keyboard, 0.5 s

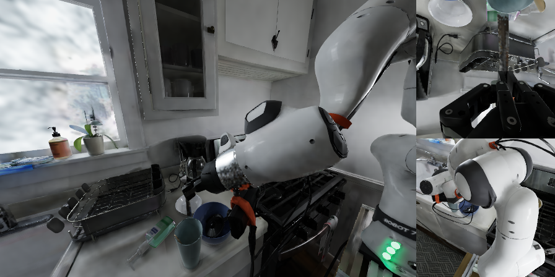R -70 223 312, -66 57 49, -59 1 -81, 10. Camera 495, -1 22 97, 100 3 0

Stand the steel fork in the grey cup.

> x10
